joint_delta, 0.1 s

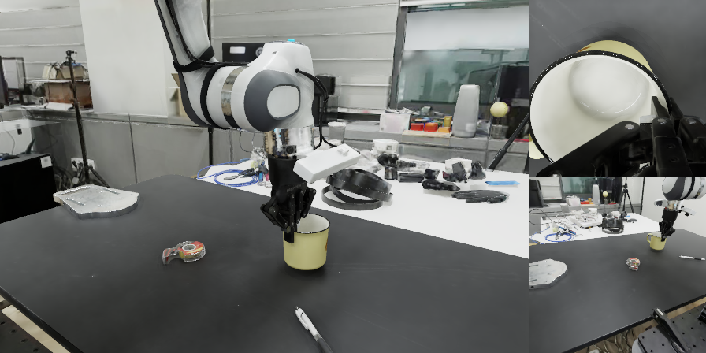R joints -23 32 9 -123 -9 158 -85, 563 -131 85, 6 -2 -100, -98 20 -6, 4. Camera 2 -449 399, 79 53 -29, 56 -83 0

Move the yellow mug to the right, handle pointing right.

R532488470510531487619496
